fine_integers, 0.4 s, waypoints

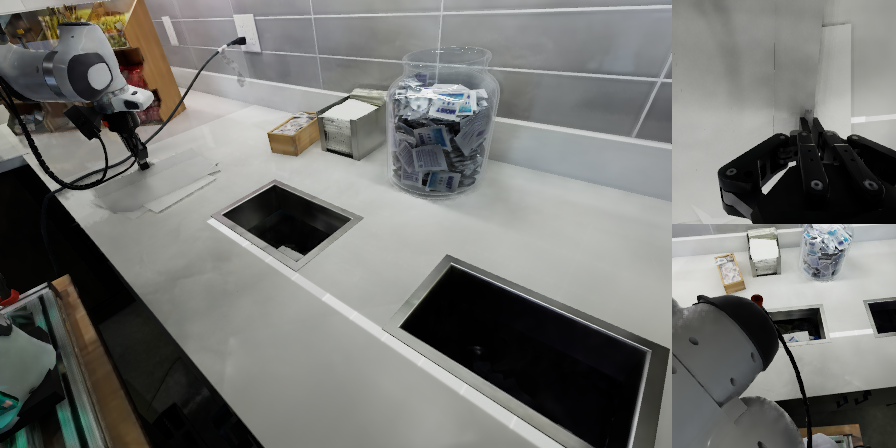R 388 422 33, 0 16 -99, -2 99 16, 9. Camera 224 -575 404, 51 61 -61, 71 -70 -11
38830,42175,3331,248,-31303,-2530,860

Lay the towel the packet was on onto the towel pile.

39486,42917,2727,65,-31298,-2659,6
